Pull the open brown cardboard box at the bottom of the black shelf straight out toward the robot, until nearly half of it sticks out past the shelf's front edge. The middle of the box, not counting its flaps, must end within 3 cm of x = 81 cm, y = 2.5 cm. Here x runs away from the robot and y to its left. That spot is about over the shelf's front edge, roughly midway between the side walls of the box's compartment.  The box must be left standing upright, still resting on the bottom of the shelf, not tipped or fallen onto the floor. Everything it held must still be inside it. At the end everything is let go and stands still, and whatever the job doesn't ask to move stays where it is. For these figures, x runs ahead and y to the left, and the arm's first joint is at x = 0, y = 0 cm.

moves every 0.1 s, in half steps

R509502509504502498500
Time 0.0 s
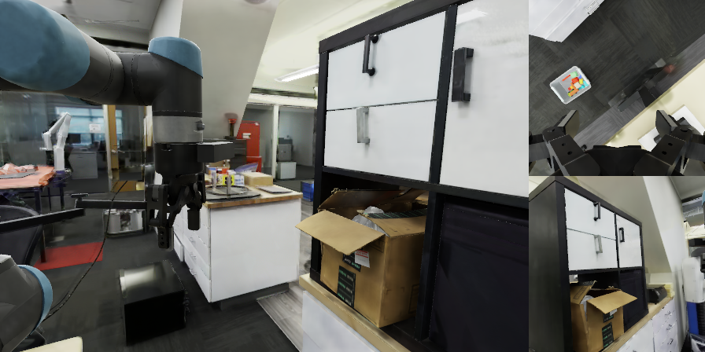C508 R466546362500600502479502402085

R519504515506504495500
R527506523510506493500
R532508529512506492500
R529510528512506492500
R529512528512506492500
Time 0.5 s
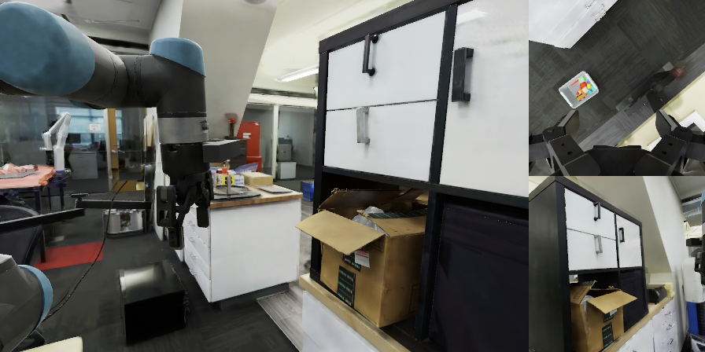C508 R470546365505600507476507403085

R530514530514506491500
R531514532514506491500
R534514533514506491500
R534514534515508490500
R534514534515508490500
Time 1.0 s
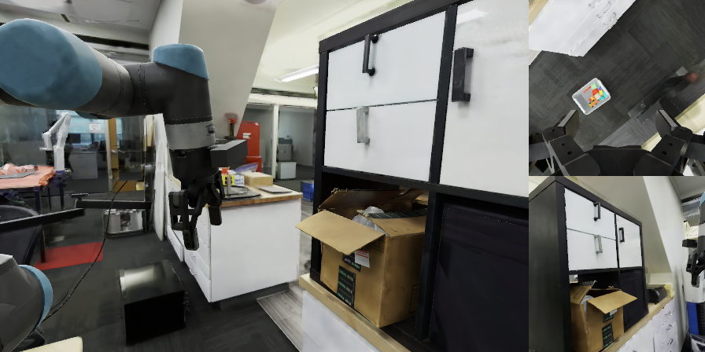C508 R475547369511599513474516405085

R534514534515508490500
R527514527513506494500
R527514527513506494500
R527514527513506494500
R530514530514506493500
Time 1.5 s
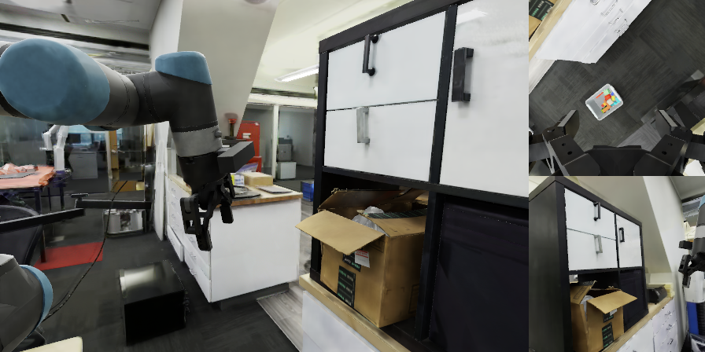C508 R480548374516597520471524407085

R531514532514506491500
R534514533515508490500
R534514534515508490500
R531514532514508491500
R532514533515508490500
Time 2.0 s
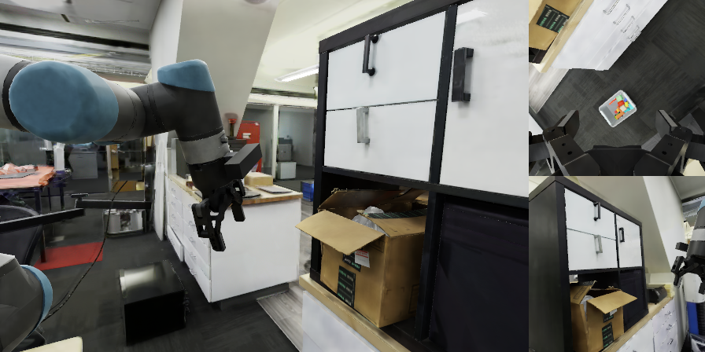C508 R485549378522594526469532410085

R532516533515508490500
R532516533515508490500
R533516535517508489500
R533516535517508489500
R533514535517508489500
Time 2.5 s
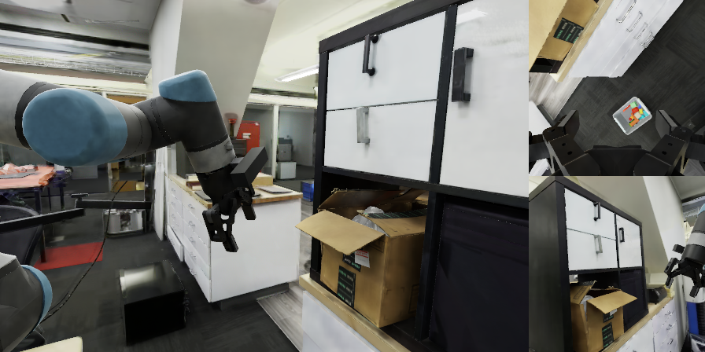C508 R491550383529590533468542415085

R527514529514506491500
R527514529514506491500
R527514529514506491500
R529514533515506490500
R532514533517508489500
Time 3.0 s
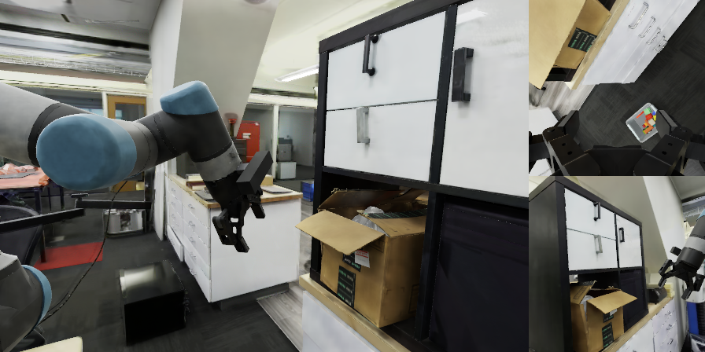C508 R496551387536585538467550420085

R533516535517508489500
R532516533517508489500
R532516533517508489500
R532516533519508489500
R532516533519508489500
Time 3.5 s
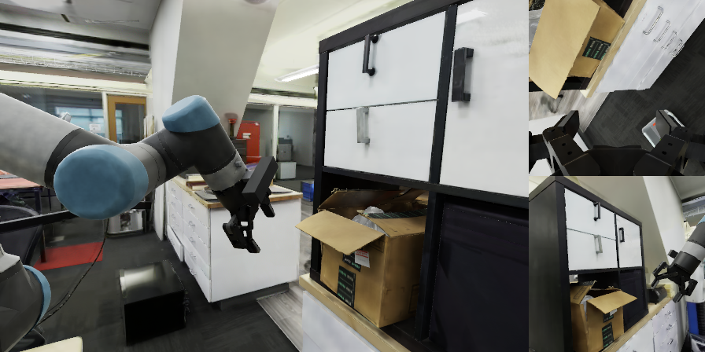C508 R502553392543579544468559426085

R532516533521510488500
R533514535521510488500
R526514530517508489500
R526514530517508489500
R526514530517508489500
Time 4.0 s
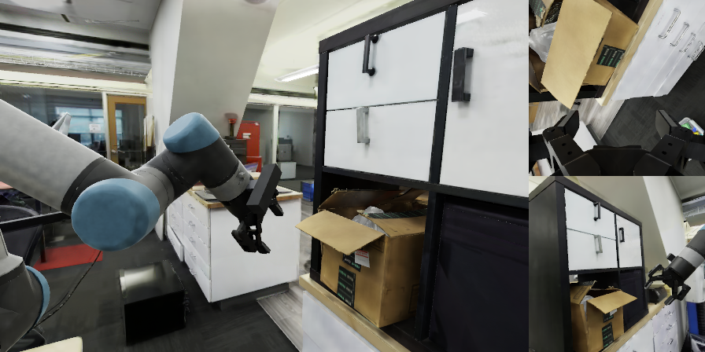C508 R507554396551571549469568434085

R528516531519508489500
R530516534521510488500
R529516533521510488500
R530516534523510487500
R530516534522510485500
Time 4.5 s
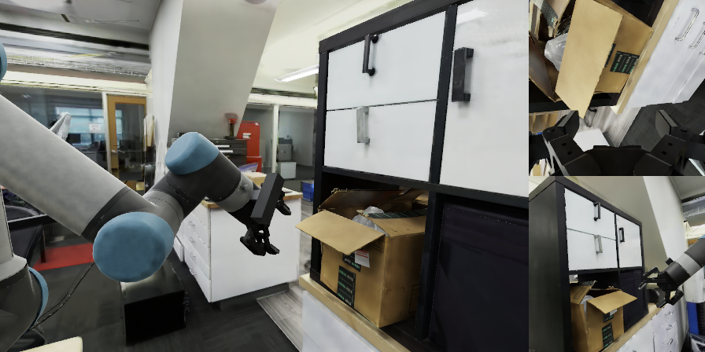C508 R512555401558562553471577443085

R532516533523510484500
R532516533523512484500
R525514528521510488500
R525514528523510487500
R525514528523510487500
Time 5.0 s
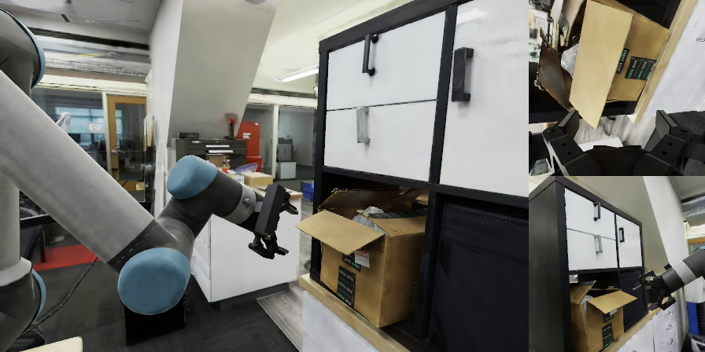C508 R518556405566550556475585454085

R526514530523510484500
R526516530523512484500
R520512523518510487500
R519512522518510487500
R519510520519508489500
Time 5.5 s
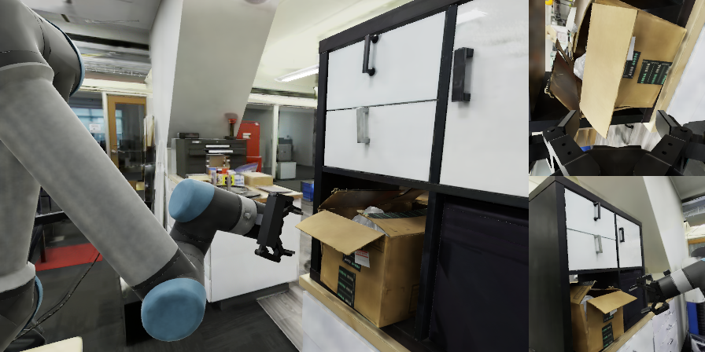C508 R521558409573538557479591465085

R519510520519508489500
R518510518519508489500
R518510518517508489500
R515508517515508490500
R514508515514508489500
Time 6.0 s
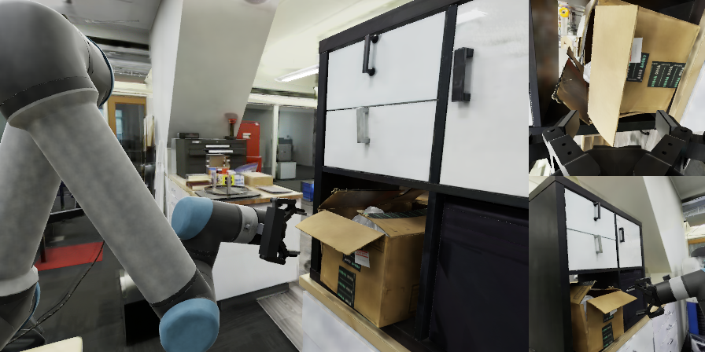C508 R524558412577528557484595475085

R511508514514508489500
R511508513515508490500
R510508511514506491500
R507508510514506491500
R507506510512506492500
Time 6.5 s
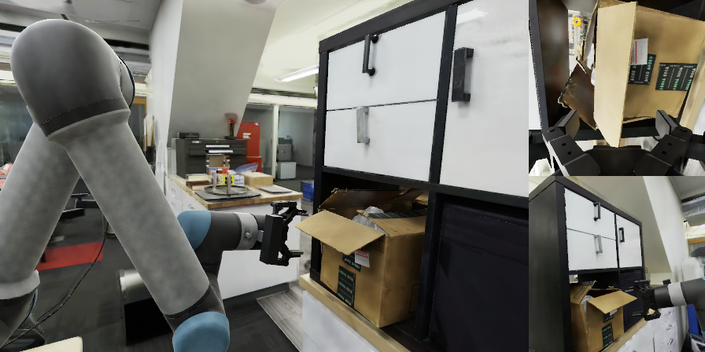C508 R526559413581519555489598482085

R506506508510504493500
R506506508508504494500
R506506508509504496500
R503506507507504497500
R503506507509504496500
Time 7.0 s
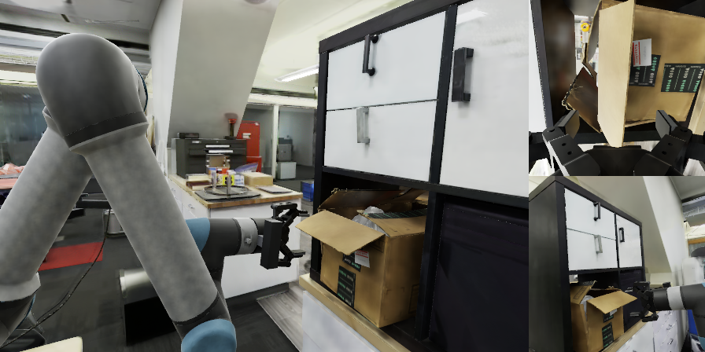C508 R527559414583514554492599487085

R503508507510504493500
R503508507512506492500
R503508507514506491500
R503508507514506491500
R503506507515506490500
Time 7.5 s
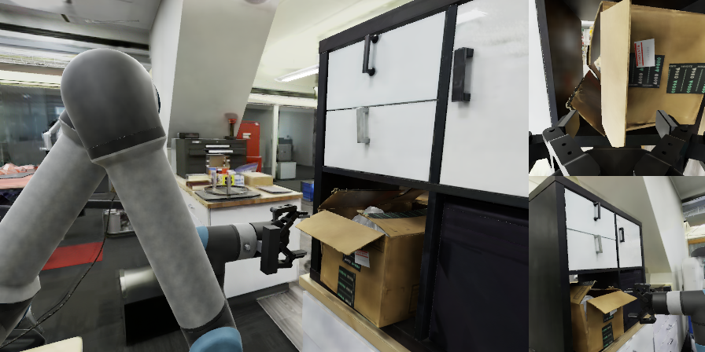C508 R528560415585507552496600494085

R505506506515508490500
R503506505512506492500
R502506504508504494500
R500506504505502497500
R499506503
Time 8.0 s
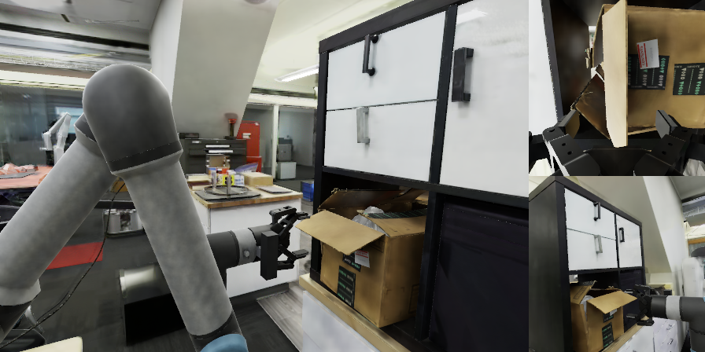C508 R529560415587500550500600499085

R499506503
R499506503
R499504503
hold
hold
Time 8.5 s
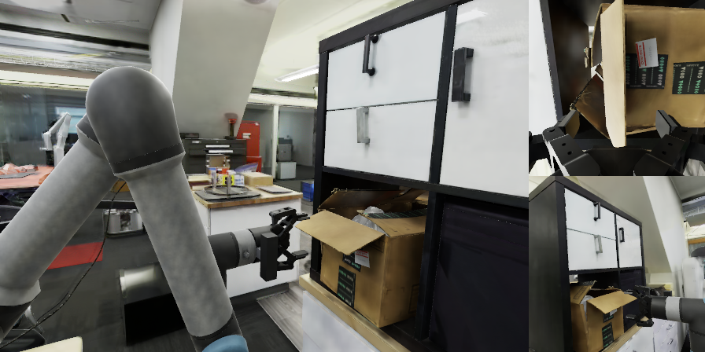C508 R529561416587500550500600500085

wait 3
R511498504
R523498507
R534496510
R540494514
R545494514
R534496510
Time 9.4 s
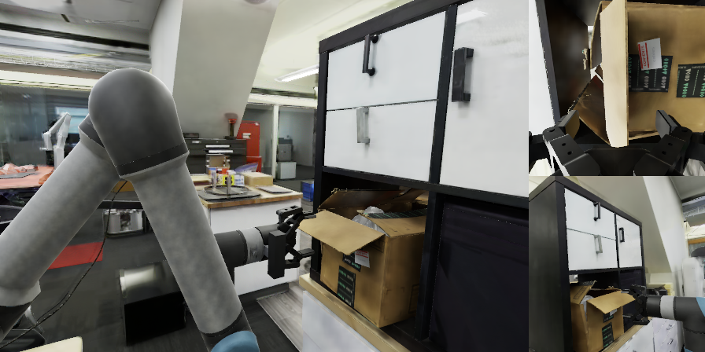C508 R533560417587500550500600500085

R537496511500500500477
R537496511500500500477
R541496511500500500477
R545496514
R546494513500500500489
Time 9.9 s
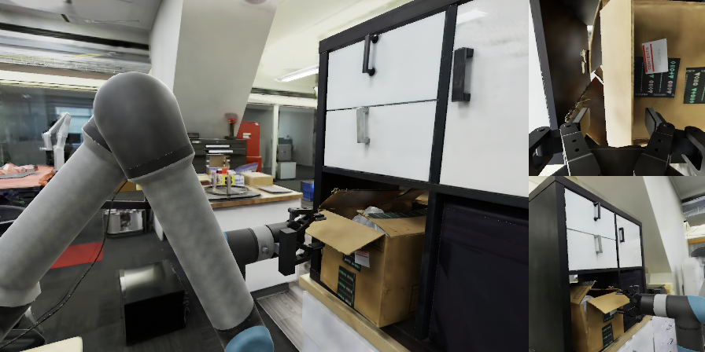C508 R539559419587500550500600500062

R537496511
R525492506500500500480
R516486501500500500480
R509482500498500501460
R505476497500502500460
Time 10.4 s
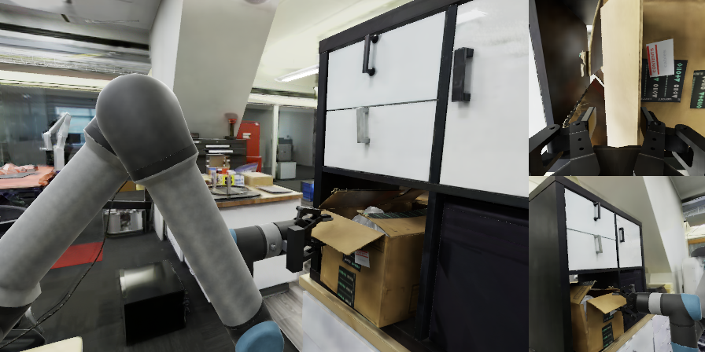C508 R543558421586501550499600500045

R504470498499502498460
R503466496499502498462
R501472497499500498470
R501478497499500498479
R499484498499500498489
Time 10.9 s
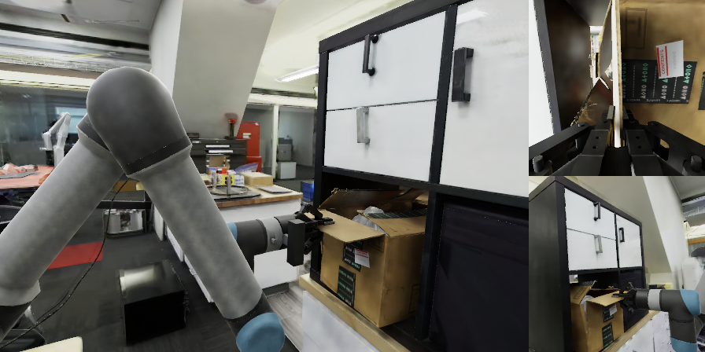C508 R543555420587500550500600500005

R500490500500500500494
R502494499
R502496499
hold
hold
